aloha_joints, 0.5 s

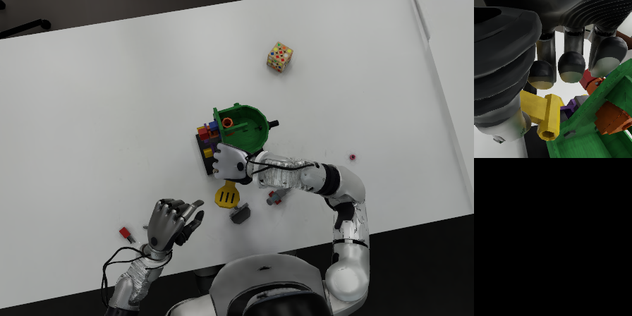R joints -61 -33 38 -16 -30 -12 69, 274 23 190, 17 -11 -98, -33 -94 5, 21, tips -8 -81 132, -9 -115 132, 2 -77 89, 16 -82 84, 33 -86 75. L joints 38 67 10 -42 13 -22 31, 198 103 228, 38 -85 -38, 54 -13 83, 25, tips -5 77 133, -7 115 132, 3 80 84, 18 83 80, 32 84 73. Camera 136 38 864, 24 -4 -97, -17 -99 0
[0.661, 1.172, 0.166, -0.731, 0.234, -0.379, 0.549, 0.28, -0.005, 0.077, 0.133, -0.007, 0.115, 0.132, 0.003, 0.080, 0.084, 0.018, 0.083, 0.080, 0.032, 0.084, 0.073, -1.064, -0.568, 0.662, -0.285, -0.521, -0.214, 1.201, 0.24, -0.008, -0.081, 0.132, -0.009, -0.115, 0.132, 0.002, -0.077, 0.089, 0.016, -0.082, 0.084, 0.033, -0.086, 0.075]

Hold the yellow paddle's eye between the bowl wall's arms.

[0.676, 1.175, 0.168, -0.731, 0.219, -0.383, 0.545, 0.25, -0.005, 0.077, 0.133, -0.007, 0.115, 0.132, 0.003, 0.080, 0.084, 0.018, 0.083, 0.080, 0.032, 0.084, 0.073, -1.113, -0.487, 0.702, -0.242, -0.529, -0.195, 1.207, 0.05, -0.008, -0.081, 0.132, -0.009, -0.116, 0.132, 0.002, -0.077, 0.089, 0.016, -0.082, 0.084, 0.033, -0.086, 0.075]
